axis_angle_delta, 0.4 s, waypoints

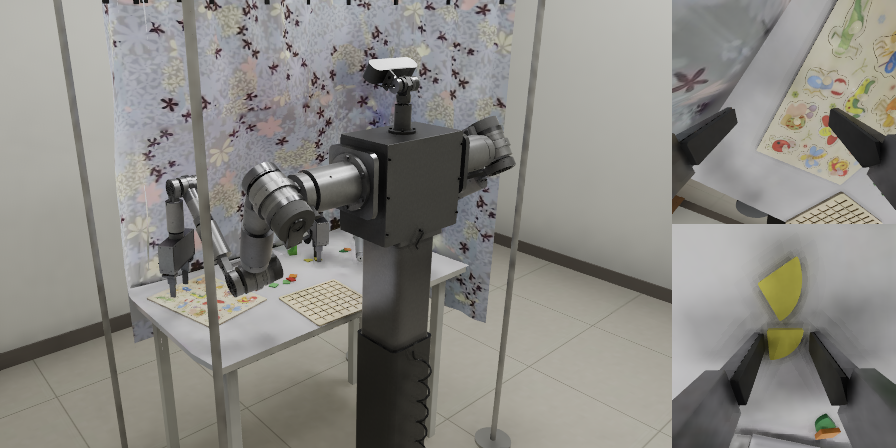R 540 -146 12, 0 1 -100, 92 -40 0, 34. L 467 428 100, 3 2 -100, 65 -76 0, 80. Camera -1029 1088 868, 72 -61 -34, -64 -76 0

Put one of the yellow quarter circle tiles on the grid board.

right position: 0.1 -0.1 0.0; rotation: 0.11 0.05 0.99 0.4; gripper: 1.3
left position: 0.0 0.0 0.0; rotation: 0.05 0.54 0.84 0.1
